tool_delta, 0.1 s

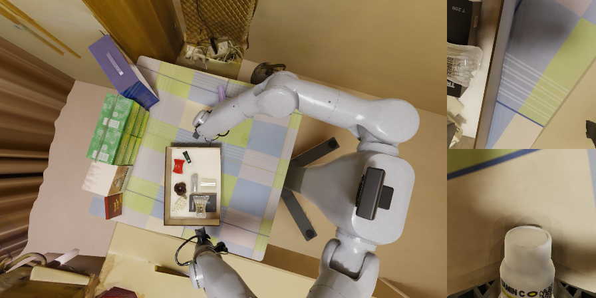R -109 1114 192, -20 97 14, -57 0 -82, 27. L -89 942 -296, -16 99 5, 23 9 -97, 76. Camera 1134, 0 100 7, 100 0 0

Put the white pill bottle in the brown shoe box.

R500501491500500500473 L500500500500500500501
